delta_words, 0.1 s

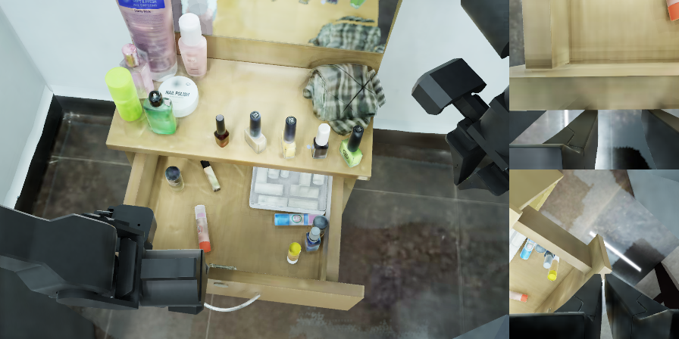R 219 515 234, -11 99 -5, 53 1 -85, 2. L -149 716 180, 3 97 25, 99 0 -13, 25. Camera 684, 0 90 43, 100 0 0

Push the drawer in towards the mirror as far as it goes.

R right 0 tipaway 0 open 1 L right 2 up 1 away 14 tipaway 0
